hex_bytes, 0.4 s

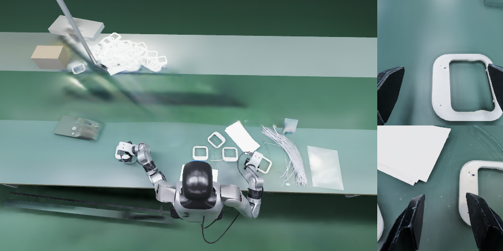R 367 1147 369, 36 67 65, 87 1 -49, 42. L -401 1129 404, -86 51 2, 3 1 100, 81. Camera 1188, -1 89 46, 100 1 0

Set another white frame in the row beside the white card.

80D89D81F7AB80A84C7C48137FC7F7800836813000
